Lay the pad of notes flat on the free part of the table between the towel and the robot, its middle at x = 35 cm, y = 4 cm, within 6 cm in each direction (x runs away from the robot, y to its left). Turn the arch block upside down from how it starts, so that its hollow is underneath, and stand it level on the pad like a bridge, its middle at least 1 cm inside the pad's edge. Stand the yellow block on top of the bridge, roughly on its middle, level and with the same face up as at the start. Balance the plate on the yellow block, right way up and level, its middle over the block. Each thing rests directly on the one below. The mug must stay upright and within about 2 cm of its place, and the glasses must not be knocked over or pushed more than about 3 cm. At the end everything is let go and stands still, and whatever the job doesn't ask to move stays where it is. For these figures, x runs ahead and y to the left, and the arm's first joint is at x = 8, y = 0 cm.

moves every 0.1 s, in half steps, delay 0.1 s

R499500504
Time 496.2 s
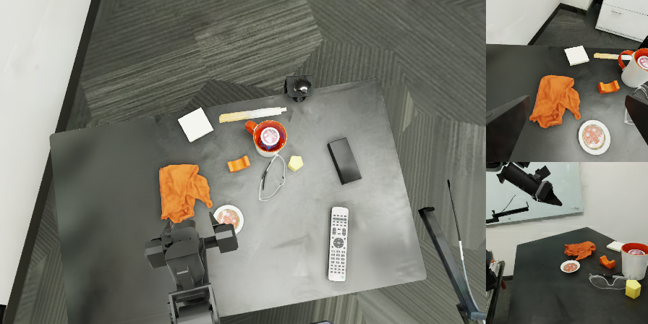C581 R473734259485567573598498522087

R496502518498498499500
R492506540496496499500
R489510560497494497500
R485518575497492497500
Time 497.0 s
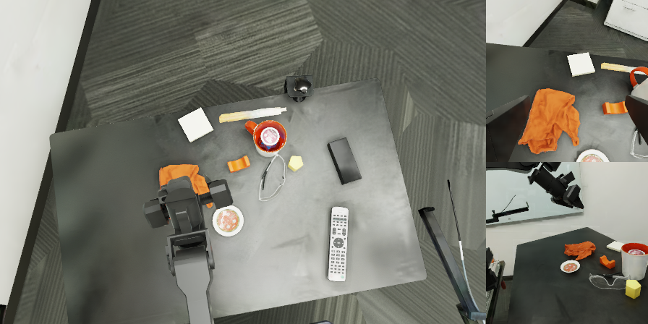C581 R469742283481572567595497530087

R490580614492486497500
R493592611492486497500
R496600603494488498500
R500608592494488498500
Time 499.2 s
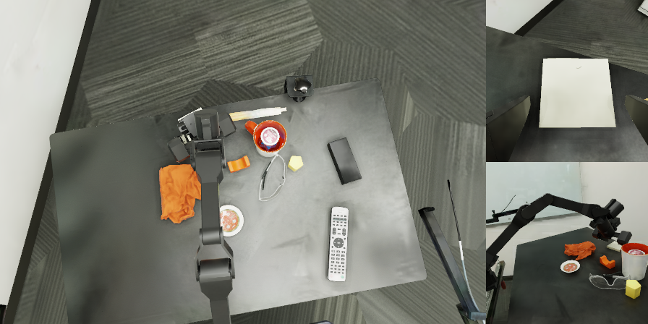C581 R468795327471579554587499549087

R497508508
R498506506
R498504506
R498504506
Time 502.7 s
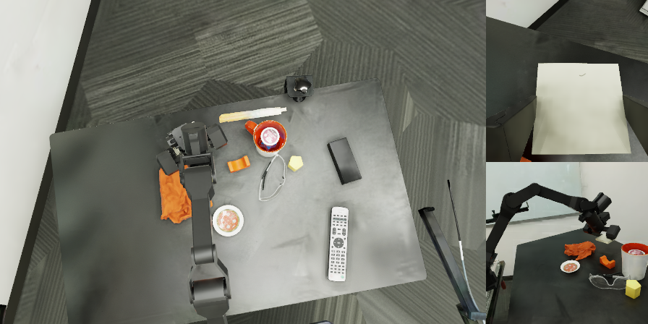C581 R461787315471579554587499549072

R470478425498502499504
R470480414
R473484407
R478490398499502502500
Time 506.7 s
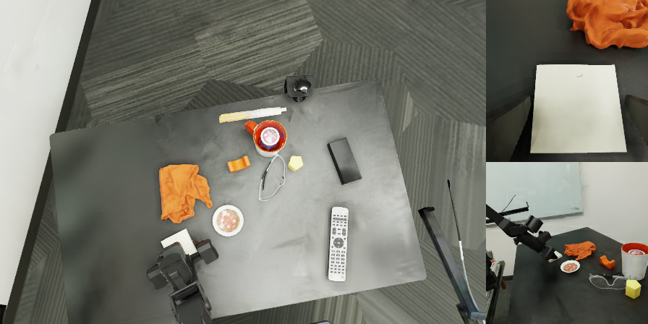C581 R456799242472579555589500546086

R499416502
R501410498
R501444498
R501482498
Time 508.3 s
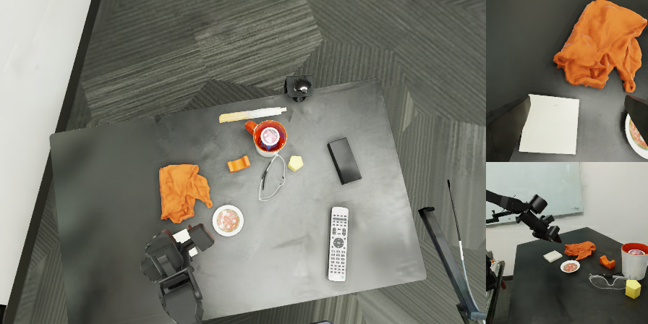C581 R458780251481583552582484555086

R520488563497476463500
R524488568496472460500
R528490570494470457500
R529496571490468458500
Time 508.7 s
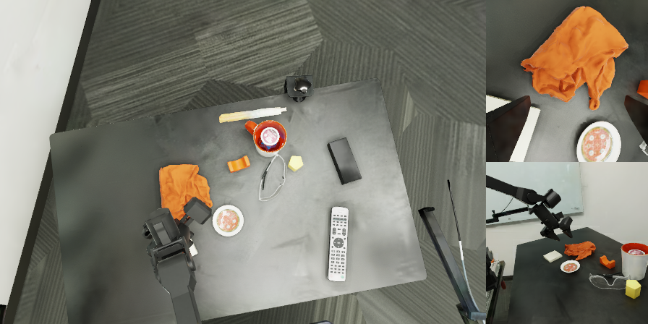C581 R462778264494588548563467570086

R534500570486466457500
R538504570485466458500
R542510566483464460500
R543514563480464463500
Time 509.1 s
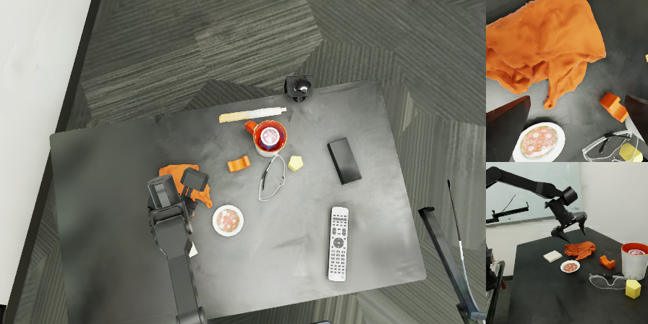C581 R469778278509591539533460585086

R545518557477464464500
R547520551476464466500
R545522546478464468500
R545524540476468472500
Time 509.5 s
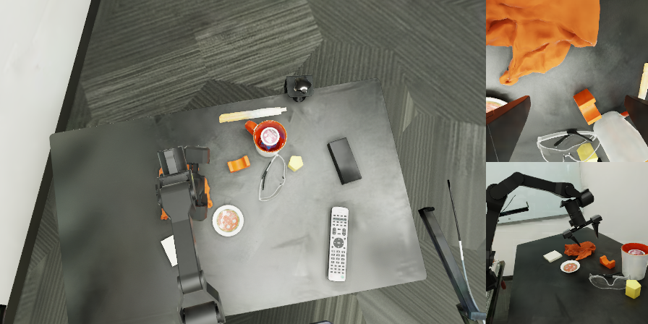C581 R478782289522593529502470596086

R543524533477470475500
R542522526478472479500
R537522522479474482500
R532520516481478487500
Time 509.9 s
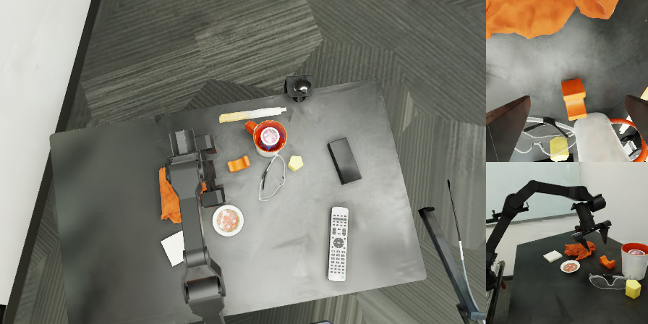C581 R487787296533593518475490596086

R526516512485484488500
R518512509488488491500
R511508504493492495500
R506504502
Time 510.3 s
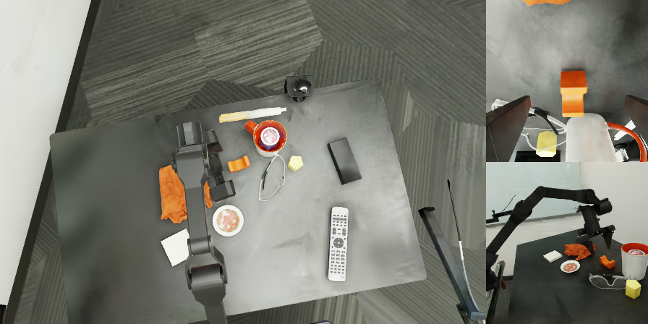C581 R490790297537592514466499594086

hold
hold
hold
hold
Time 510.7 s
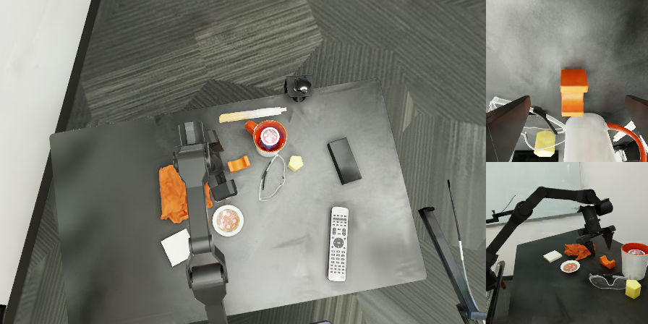C581 R491790298537592514466499594086

R504508500500500500461
R508516501500502500461
R510518502500502500476
R506512502
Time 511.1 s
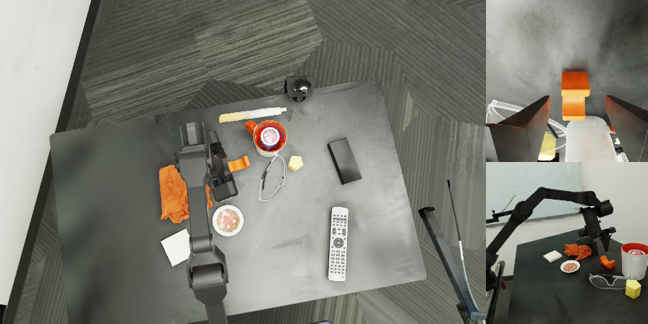C581 R492792298537592514466499594044

R506510502500500500509
R504510501
R504514501
R506514502
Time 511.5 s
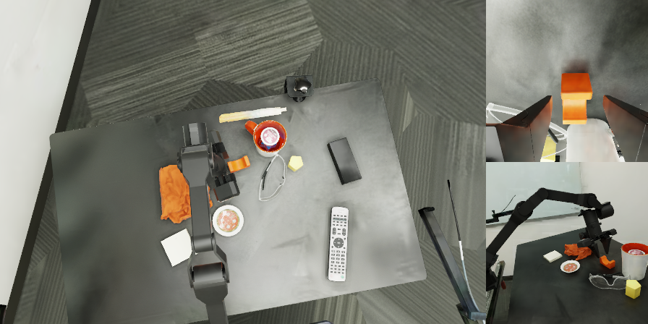C581 R493794298537592514467499594046

R506510502
R504508501
R504508501
R504508501
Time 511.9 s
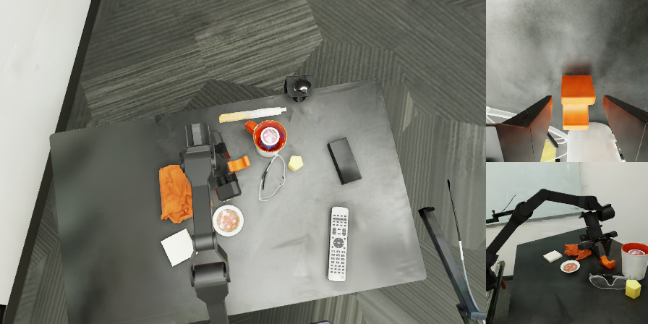C581 R494796298537592514467499594046

R502508501
R502510501
R504510501
R504510501
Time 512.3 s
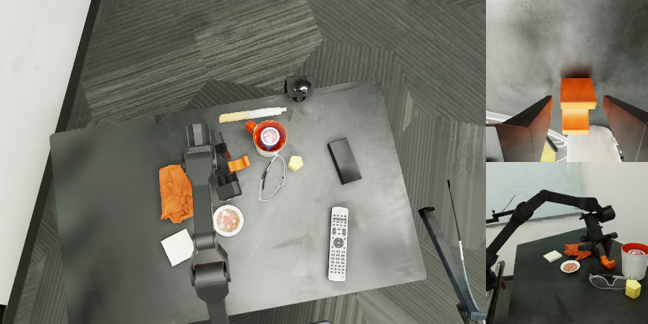C581 R494798299537592514466499594046

R504508501
R504508501
R504508501
R504508501
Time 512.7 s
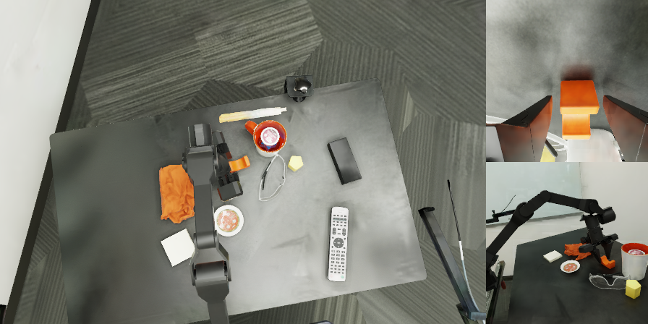C581 R495799299537592514466499594046

R502504501
hold
hold
hold
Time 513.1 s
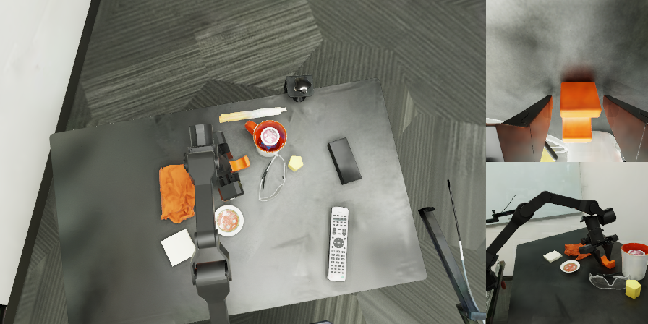C581 R495800299537592514467499594046

R500500500500500500474
R500502500498500499474
R493482489498500499487
R488462481500500500495
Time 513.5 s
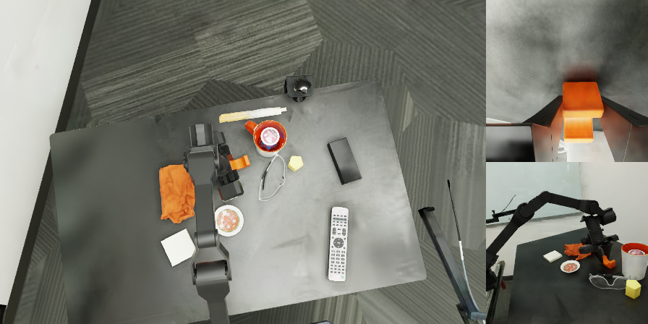C581 R495800299537592513466500594026

R474448461500500500495
R466442447500500500495
R478464462500500500505
R492488486
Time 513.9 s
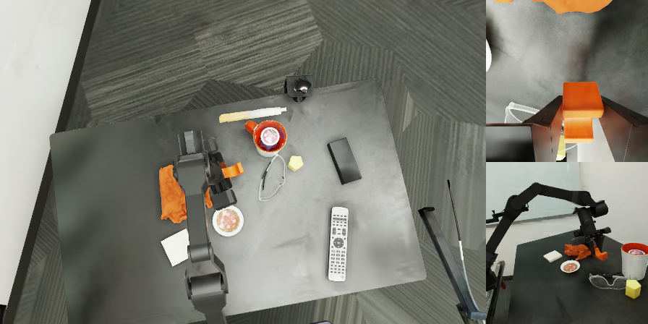C581 R489789291536592514466499594026

hold
hold
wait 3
R497500501
R494498500505504504500
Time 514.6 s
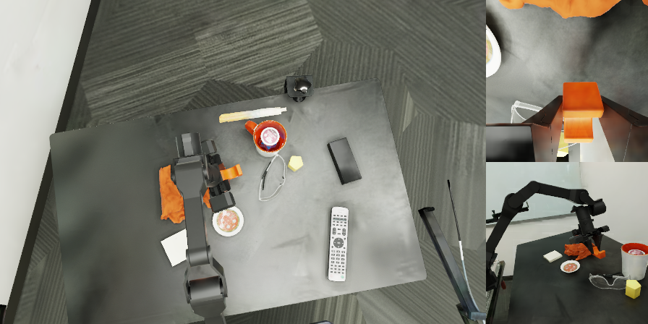C581 R490789291537592514466499594026

R488494498511508506500
R482492498517514511500
R474490497522518515500
R469486493525522518500
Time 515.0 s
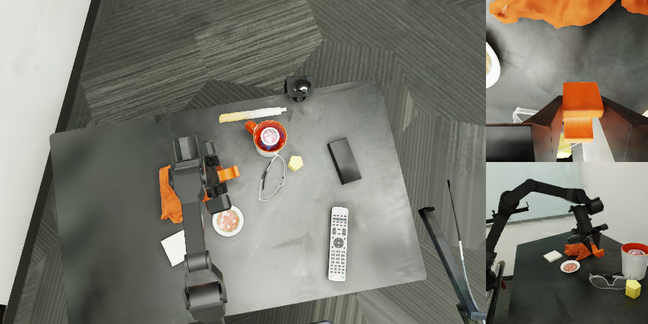C581 R487788290533592519473490596026

R464486489528524521500
R459484485532526524500
R456482480534528530500
R457482473536528535500
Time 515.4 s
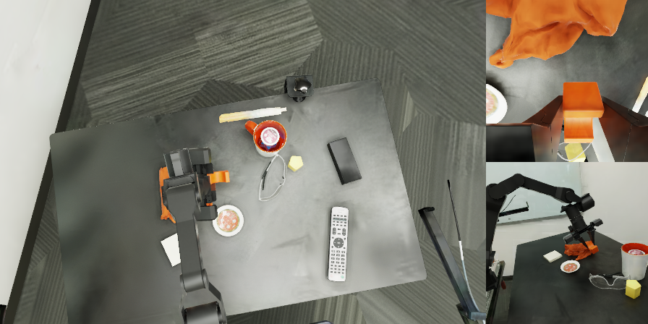C581 R480785288524591533493467594026

R456482469534530540500
R456482464533530544500
R454482457532528546500
R457486450531528550500
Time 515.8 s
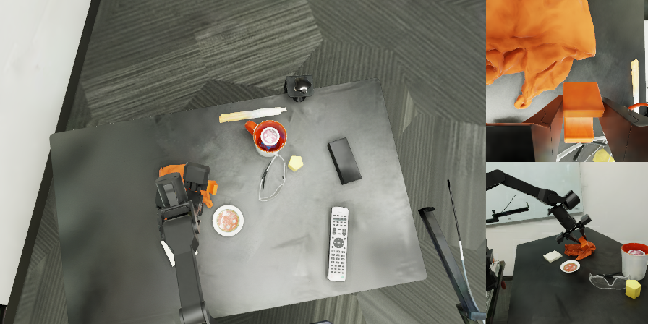C581 R470781280507584554528447580026

R459486444529526553500
R462486441526524556500
R467490439522520555500
R470492438520518556500
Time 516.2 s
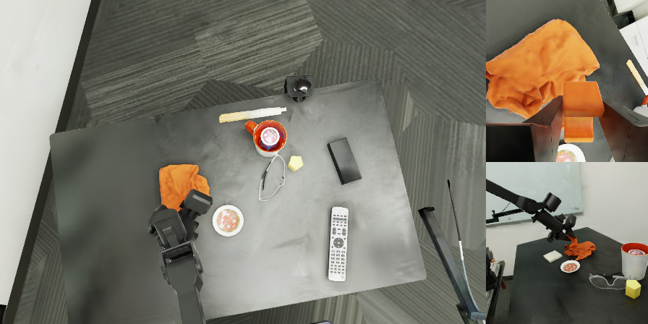C581 R463778270492573567557448563026

R473496435518514556500
R477496434514512554500
R480498437511510551500
R485500441508506548500
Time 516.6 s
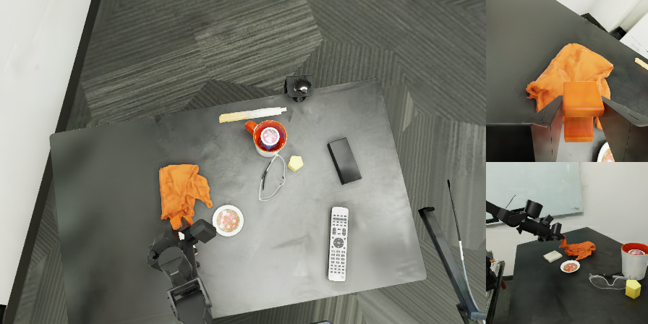C581 R458777256473557578582470549026

R488502445508504543500
R491502450504502540500
R492504457503502533500
R495502466503500527500
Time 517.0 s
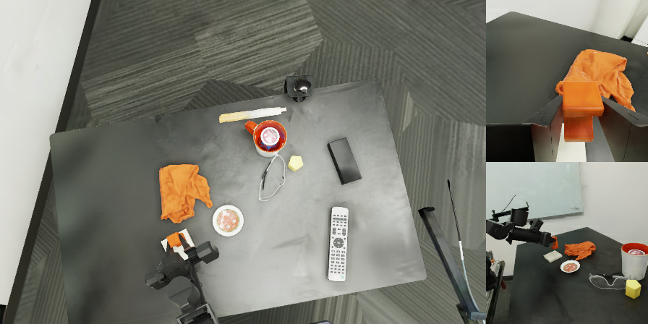C581 R456778247463545581588490546026

R497502473501500520500
R499500485502500511500
R498500495
hold
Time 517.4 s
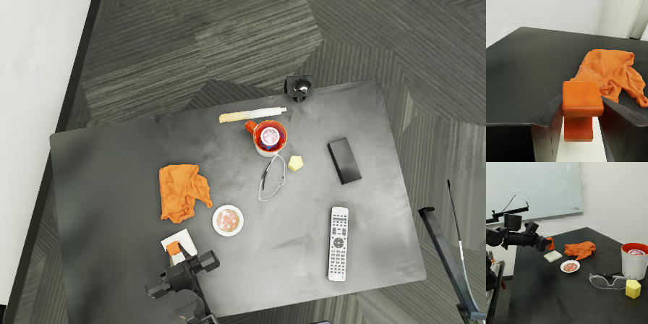C581 R456778242458540582589500546026

hold
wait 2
R500510500
R500522500
R500520500
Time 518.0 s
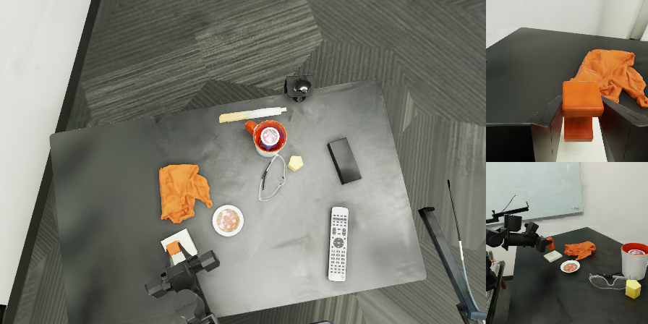C581 R456779242458539582589500546026

R500518500
R500518500
R500518500
R501514498
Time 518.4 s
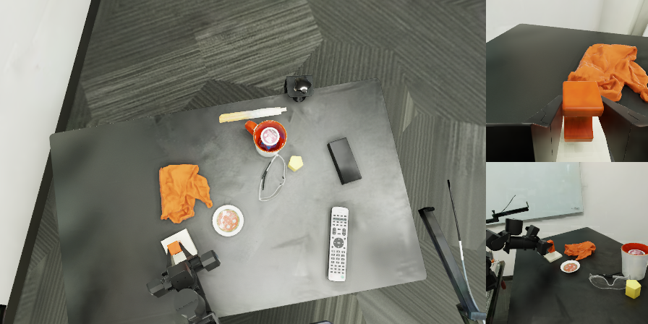C581 R456783242458539582589500546026

R501514498
R500514500
R500514500
R500512500
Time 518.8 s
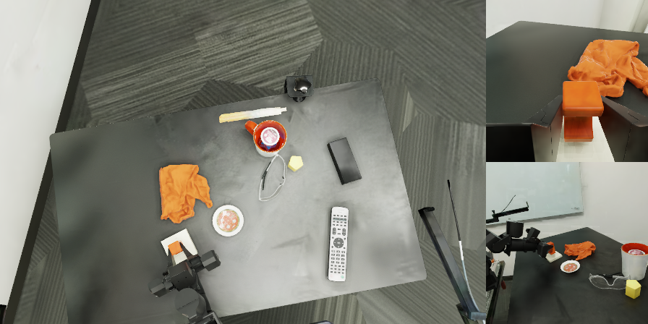C581 R456785242458539582589500546026

R500508500
R500508500
R501510498
R503510499
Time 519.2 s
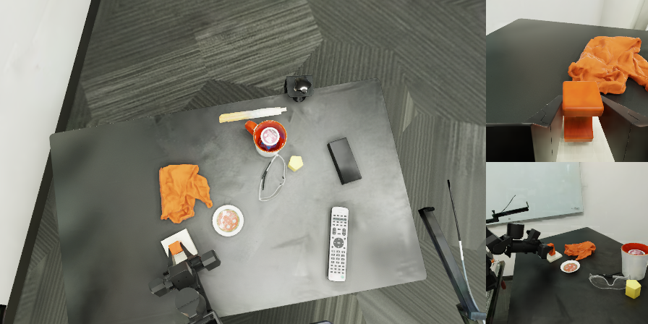C581 R456787242457539582589500546026

R502506501
R500502500498500499522
R500502500498500499522
R500500500500500500513
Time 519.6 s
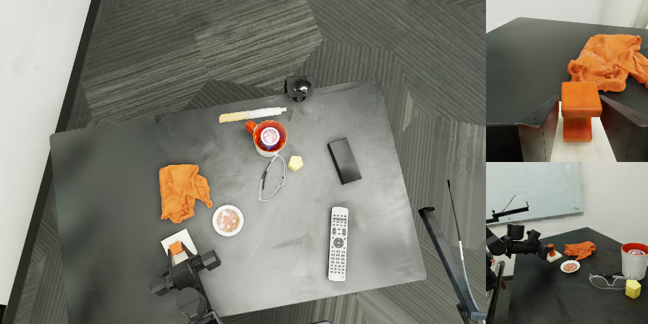C581 R456788242458540581589500546051

hold
hold
hold
hold
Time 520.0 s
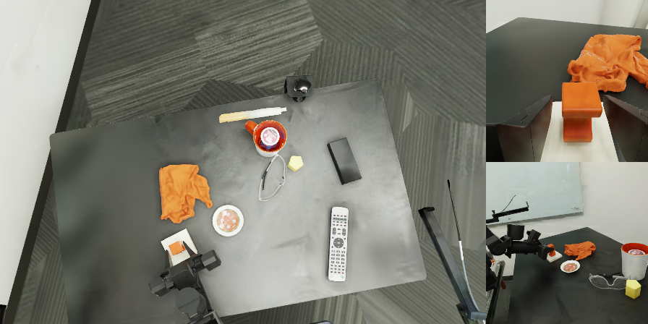C581 R456788242458539582589500546046

R500502500486500493500
R499502502473500486500
R500506500464500482500
R500504500466500483500
R500502500468500484500
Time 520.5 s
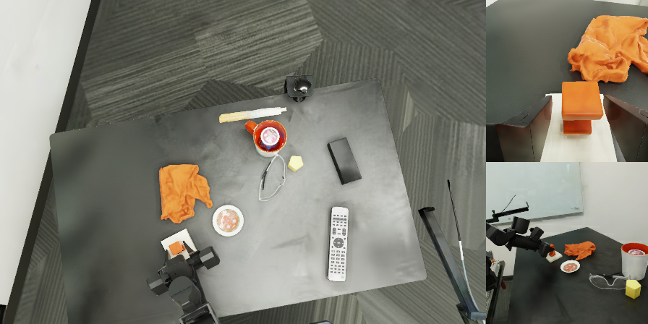C581 R456789242462558573589500546046

R501506498466500481500
R500504500466500481500
R500504500466500481500
R500504500466502483500
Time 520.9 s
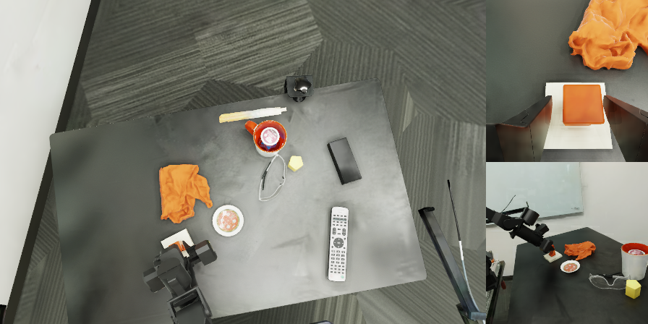C581 R456789242470577557589500546046

R501506498466502483500
R501506498466500483500
R503504499466500481500
R501504498466500481500
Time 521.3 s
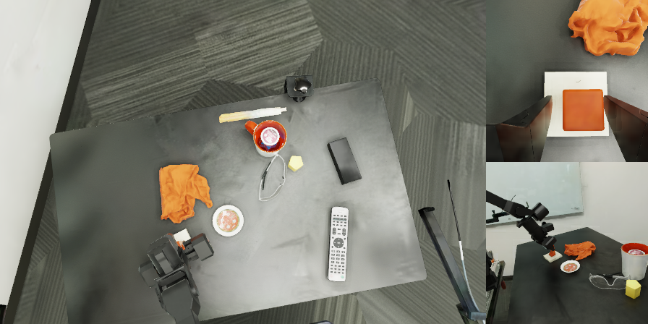C581 R456790242481591537589500546046

R500502500466500483500
R501504498466500483500
R501504498466500483500
R501504498466500483500
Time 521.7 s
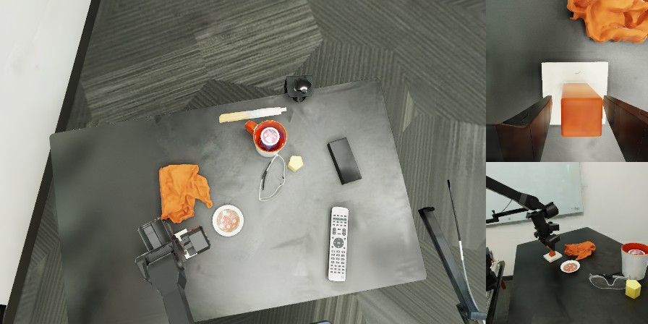C581 R456791242493599514589500546046

R501502498466500481500
R501504498466500481500
R501504498466500483500
R500502500468500484500
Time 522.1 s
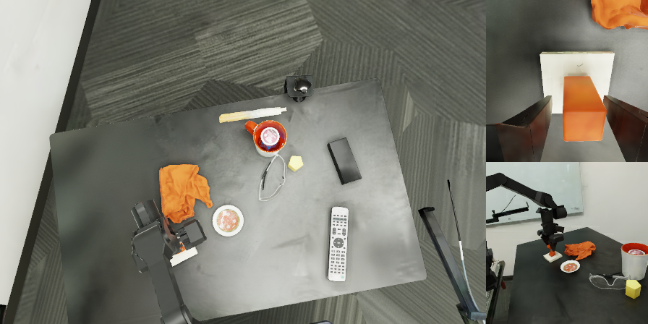C581 R456792241507599487589500546046

R501502498466500483500
R501502496466500483500
R503502497466500481500
R501502498479500488500
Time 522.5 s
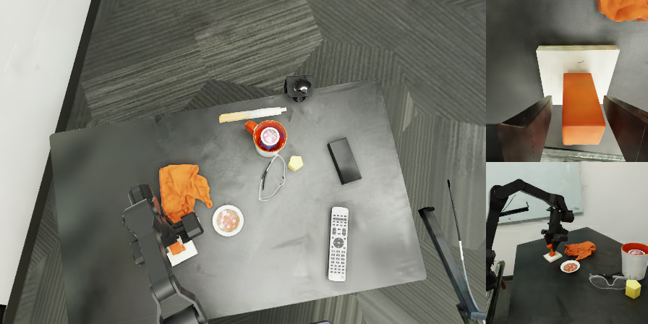C581 R456792241517593468589500546046

R500500500492500497500
hold
hold
hold
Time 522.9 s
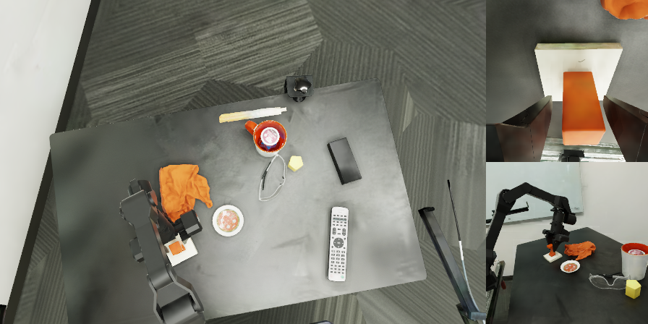C581 R456792241520590462589500546046

hold
R500502500500500500474
R500500500500500500474
R500500500500500500487
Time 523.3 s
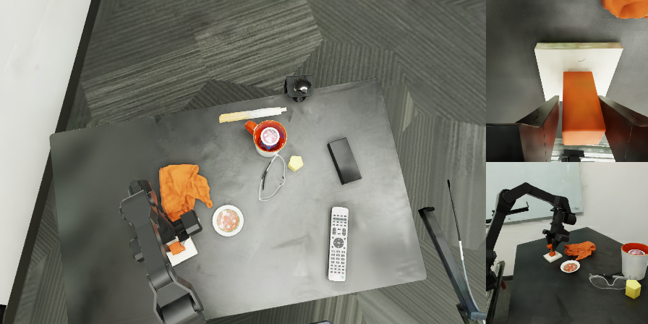C581 R456792241520590462589500546030

R500500500500500500495
R500500500500500500495
R500500500500500500495
R499488502514500507505
R499476502529500515500
R499480502536500518500
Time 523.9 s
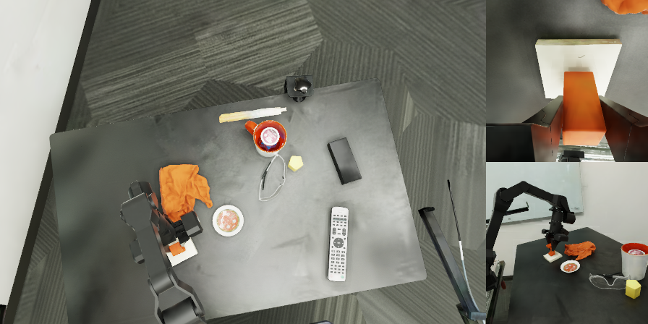C581 R456791241517593467589500546026

R499490502536500518500
R499496502534500517500
R499498502534500519500
R499502502535500519500
